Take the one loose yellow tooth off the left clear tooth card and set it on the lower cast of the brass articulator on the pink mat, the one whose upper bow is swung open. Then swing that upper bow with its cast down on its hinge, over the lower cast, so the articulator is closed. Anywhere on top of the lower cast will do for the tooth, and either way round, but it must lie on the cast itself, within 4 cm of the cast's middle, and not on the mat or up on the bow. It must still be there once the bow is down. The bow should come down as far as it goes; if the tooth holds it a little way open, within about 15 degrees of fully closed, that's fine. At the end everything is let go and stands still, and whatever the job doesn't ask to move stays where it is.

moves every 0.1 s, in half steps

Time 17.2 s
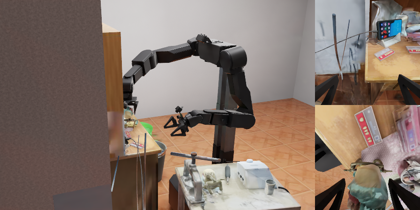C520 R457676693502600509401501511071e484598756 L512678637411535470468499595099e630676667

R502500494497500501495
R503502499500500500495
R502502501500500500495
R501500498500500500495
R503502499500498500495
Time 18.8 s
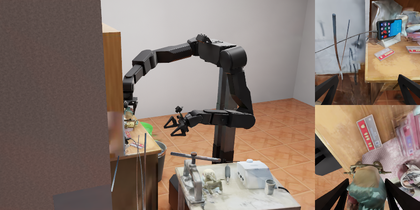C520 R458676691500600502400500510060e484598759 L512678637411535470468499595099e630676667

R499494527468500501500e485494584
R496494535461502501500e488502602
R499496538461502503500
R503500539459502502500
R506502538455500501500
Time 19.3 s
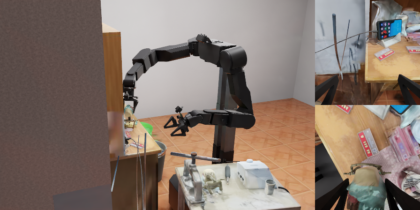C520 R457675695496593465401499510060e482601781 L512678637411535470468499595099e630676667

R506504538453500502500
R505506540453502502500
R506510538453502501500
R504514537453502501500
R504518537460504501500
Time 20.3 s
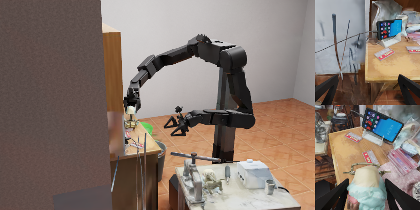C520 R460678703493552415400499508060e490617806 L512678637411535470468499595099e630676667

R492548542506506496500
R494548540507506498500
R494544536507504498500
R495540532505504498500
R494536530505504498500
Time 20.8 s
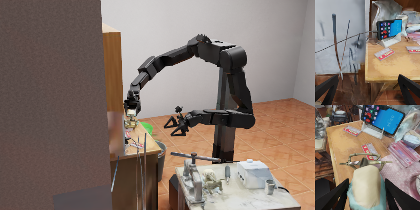C520 R460683706492553415400500509059e491619807 L512678637411535470468499595099e630676667

R495534526505504498500
R495530521
R493528519
R494526517
R495524515
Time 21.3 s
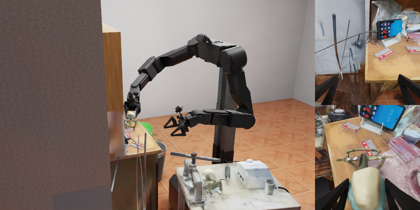C520 R459687708492553416400500510059e492620807 L512678637411535470468499595099e630676667

R498520512
R498516512
R498516512
R499516510
R499516510
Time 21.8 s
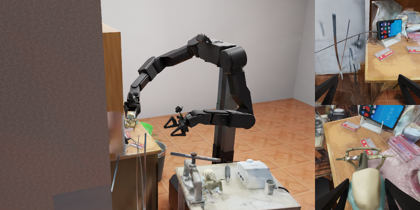C520 R459688708492553416401500510059e492620807 L512678637411535470468499595099e630676667

R499514510
R499510508
R499508508
R499508508
R500508506
R500508506
R500508506
R500508506
R501504503500500500518
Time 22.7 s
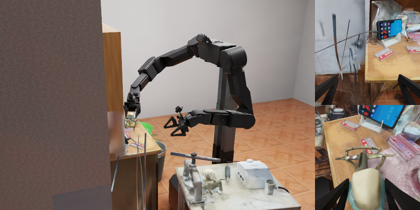C520 R459689709491554416401500511062e492621807 L512678637411535470468499595099e630676667

R502498501500500500518
R502470494498500499516
R498440489493498502507
R501412492490498503500
R495392496490498503500
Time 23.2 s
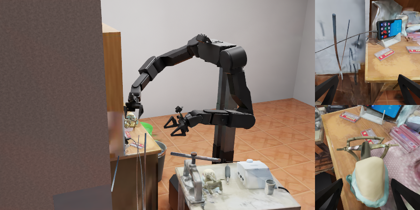C520 R461689712492559420401502511081e493620809 L512678637411535470468499595099e630676667

R496384501488498504500
R497390503490498505500
R505410504490496503500
R504422499490496505500e508482530
R501440492490498503500e506490519
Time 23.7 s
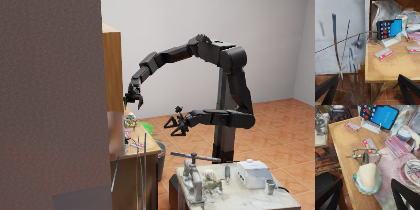C520 R460675715491558419401501511081e494613816 L512678637411535470468499595099e630676667

R500450487489498502500
R503468491493498502500
R503470491493498502500
R505470491493498502500
R505470491493498502500
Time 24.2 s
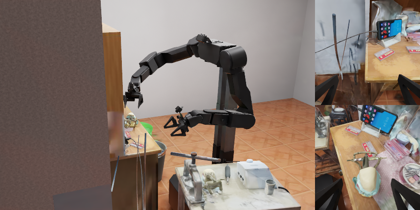C520 R461673715492557418401501510081e494613817 L512678637411535470468499595099e630676667

R502474494
R495480496
R497488497
R497492497
R499492497
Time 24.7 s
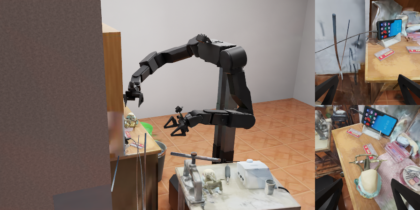C520 R461672714492555417401501510081e494613818 L512678637411535470468499595099e630676667

R498494499
R498494499
R498496499
hold
hold
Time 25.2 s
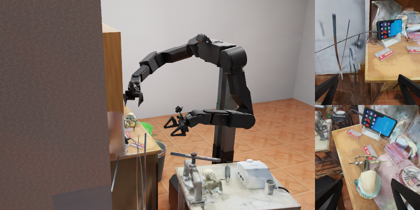C520 R461671714492555417401500510081e494613818 L512678637411535470468499595099e630676667

hold
hold
hold
hold
hold
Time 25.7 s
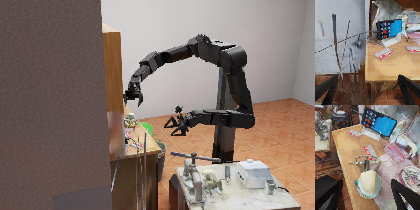C520 R461671714492555417401501510081e494613818 L512678637411535470468499595099e630676667

hold
hold
hold
hold
hold
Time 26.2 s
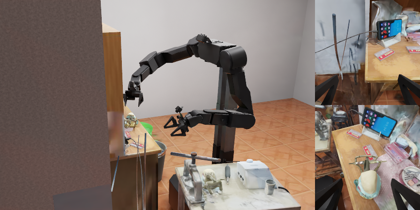C520 R461671714492555417401501510081e494613818 L512678637411535470468499595099e630676667

done
